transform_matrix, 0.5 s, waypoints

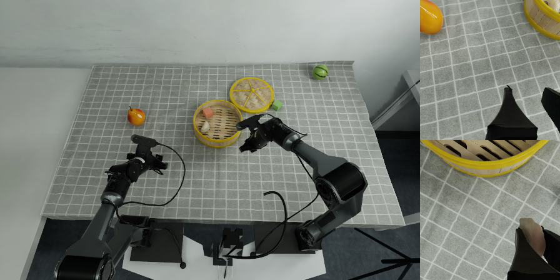R 315 -112 91, 20 12 -97, 50 -87 0, 20. L 245 258 133, 59 -16 -79, -26 -97 0, 38. Camera -114 32 942, 47 2 -88, 3 -100 -1
right matrix: 0.844 0.497 0.201 0.315 0.483 -0.868 0.117 -0.112 0.232 -0.002 -0.973 0.091; gripper: 0.020
left matrix: 0.764 -0.262 0.590 0.245 -0.209 -0.965 -0.158 0.258 0.611 -0.003 -0.792 0.133; gripper: 0.038

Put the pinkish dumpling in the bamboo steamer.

right matrix: 0.859 0.467 0.211 0.325 0.452 -0.884 0.118 -0.105 0.242 -0.006 -0.970 0.100; gripper: 0.010
left matrix: 0.764 -0.260 0.591 0.245 -0.208 -0.966 -0.155 0.258 0.611 -0.005 -0.791 0.133; gripper: 0.039
